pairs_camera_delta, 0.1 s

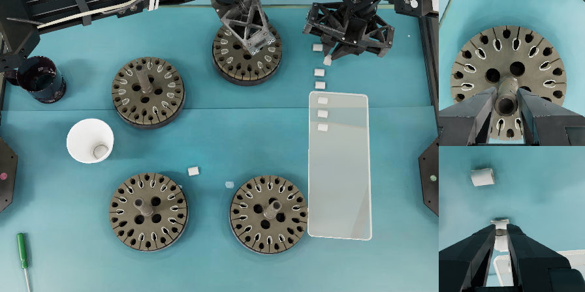R 215 -180 833, -13 29 95, 96 28 5, 8. L 61 -219 776, 36 7 93, 44 86 -24, 16. Camera 797, 1 -28 -96

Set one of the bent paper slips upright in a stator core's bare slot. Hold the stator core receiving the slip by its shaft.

R: position x=-3 y=-8 z=-6 rotation rx=+6.0 ry=-8.5 rz=-25.7 grip=-8 | L: grip=-16
